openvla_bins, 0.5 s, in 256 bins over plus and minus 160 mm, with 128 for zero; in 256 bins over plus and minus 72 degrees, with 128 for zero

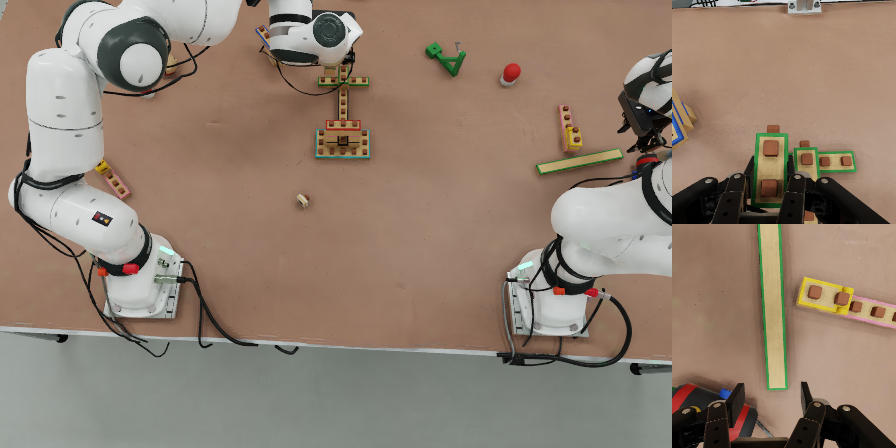R 793 -228 1199, 0 35 94, -18 -92 35, 59. L -16 -469 1277, -1 -17 99, 100 4 1, 32. Camera 1138, -1 -36 -93

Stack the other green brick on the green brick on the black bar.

128 129 134 128 128 128 170 128 128 128 128 128 128 0
